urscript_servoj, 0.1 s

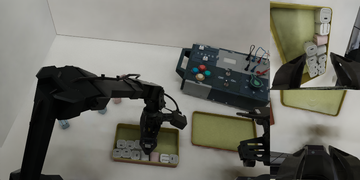R joints -2 -41 71 -1 59 -1, 105 -297 143, 0 0 -100, 1 -100 0, 52. L joints -48 30 15 -17 65 57, 192 6 61, -42 6 -91, -90 10 42, 60. Camera -110 44 820, 57 0 -82, 0 -100 0
servoj([-0.0389, -0.7189, 1.2343, -0.0178, 1.0354, -0.0242]) # right
rq_move(56) # right
servoj([-0.8325, 0.5197, 0.2694, -0.2923, 1.1380, 1.0031]) # left
rq_move(24) # left

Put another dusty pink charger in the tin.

rq_move(57) # right
servoj([-0.7907, 0.4505, 0.2756, -0.2558, 1.1236, 0.9350]) # left
